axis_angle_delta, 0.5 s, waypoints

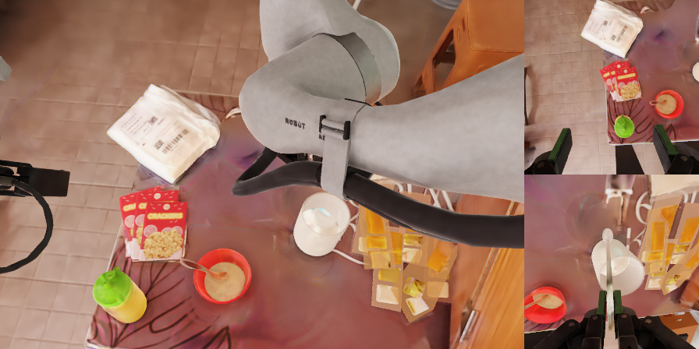R 514 -24 200, -12 -15 -98, 7 -99 15, 7. L 347 316 389, 46 0 -89, -1 -100 0, 86. Camera 129 7 849, 49 7 -87, 13 -99 0

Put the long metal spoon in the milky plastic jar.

right position: -3.6 -3.5 2.2; rotation: -0.05 0.84 0.54 24.6; gripper: 0.0
